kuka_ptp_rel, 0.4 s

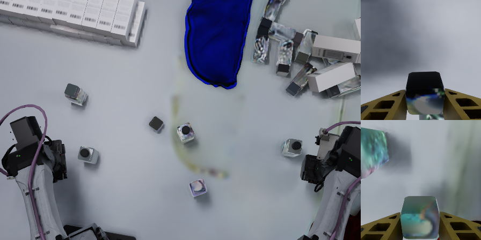R joints -22 97 70 -61 0 -20, 283 -323 81, 3 -1 -100, -2 -100 1, 31. L joints 35 79 54 -62 0 -73, 190 340 89, 5 3 -100, 95 31 6, 31. Camera 146 10 1259, 18 3 -98, 17 -98 0

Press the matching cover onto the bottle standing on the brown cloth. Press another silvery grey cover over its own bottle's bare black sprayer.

R: PTP_REL {A1 6.18, A2 4.95, A3 12.56, A4 -8.18, A5 -0.14, A6 4.28}
R: GRIP(0.0)
L: PTP_REL {A1 -7.60, A2 0.48, A3 7.04, A4 -7.31, A5 -0.22, A6 4.24}
L: GRIP(0.5)
